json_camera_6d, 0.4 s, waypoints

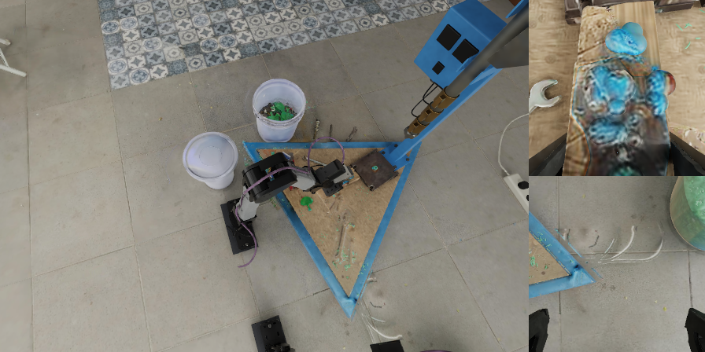R 322 456 623, 47 19 86, 28 90 -35, 90. L 295 25 1089, 58 5 81, 41 84 -35, 53. Camera 1054, 0 -37 -93
{"right": {"position": [0.322, 0.456, 0.623], "rotation": [0.840, -0.402, -0.366, 0.276, 0.895, -0.350], "gripper": 0.090}, "left": {"position": [0.295, 0.025, 1.089], "rotation": [0.702, -0.535, -0.470, 0.408, 0.843, -0.350], "gripper": 0.053}}

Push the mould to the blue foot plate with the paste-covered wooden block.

{"right": {"position": [0.322, 0.456, 0.623], "rotation": [0.840, -0.402, -0.365, 0.276, 0.895, -0.350], "gripper": 0.090}, "left": {"position": [0.283, 0.033, 1.081], "rotation": [0.692, -0.528, -0.492, 0.382, 0.846, -0.371], "gripper": 0.012}}
